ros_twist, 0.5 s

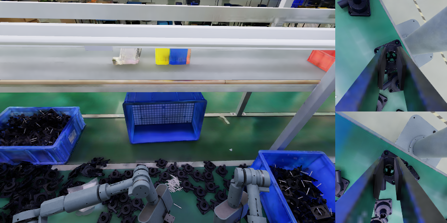R 237 -255 85, -29 -5 -96, -50 86 11, 16. L 239 -19 83, -34 -32 -88, -87 46 17, 16. Base. Camera 72 1 865, 76 -1 -65, 0 -100 2

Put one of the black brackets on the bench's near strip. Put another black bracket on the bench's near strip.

right_twist: {linear: {x: 0.000, y: -0.003, z: -0.039}, angular: {x: -0.12, y: -0.03, z: -0.41}}
right_gripper: {position: 0.000}
left_twist: {linear: {x: 0.009, y: 0.004, z: -0.038}, angular: {x: -0.13, y: -0.14, z: -0.34}}
left_gripper: {position: 0.000}
cmd_vel: {linear: {x: 0.000, y: 0.000}, angular: {z: 0.000}}
